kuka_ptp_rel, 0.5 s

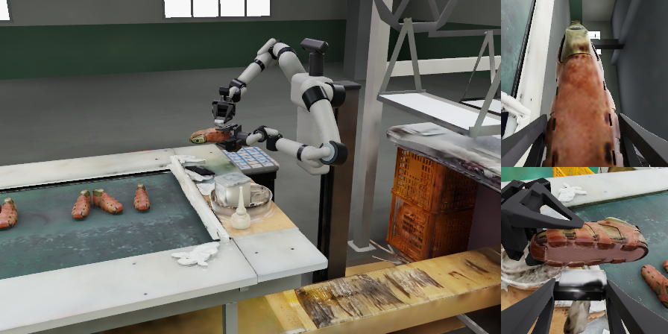R joints -57 100 -75 -133 52 -12 -28, 359 -147 291, 45 78 -43, 89 -44 11, 41. L joints -12 49 -62 -140 108 -29 3, 393 -59 248, 77 -64 0, 0 1 100, 60. Camera 913 1764 804, -32 -88 -34, -94 34 0

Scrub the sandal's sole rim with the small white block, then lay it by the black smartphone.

R: PTP_REL {A1 -0.10, A2 -0.27, A3 -0.09, A4 -0.45, A5 1.85, A6 0.10, A7 1.23}
R: GRIP(0.0)
L: GRIP(19.1)
